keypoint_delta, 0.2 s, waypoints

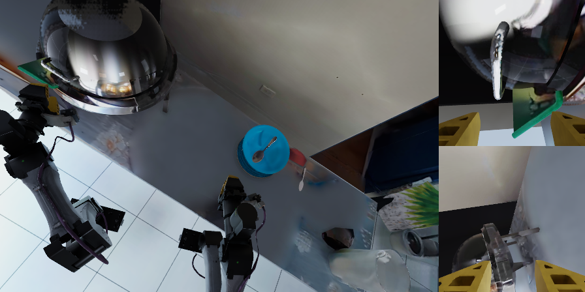R 239 684 160, 6 38 92, -3 92 -38, 29. L -337 652 380, 7 11 99, 3 99 -11, 51. Camera 988, 26 89 37, 96 -28 0

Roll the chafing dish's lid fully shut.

R499500500500496501500505498 L506487482501487504507495498
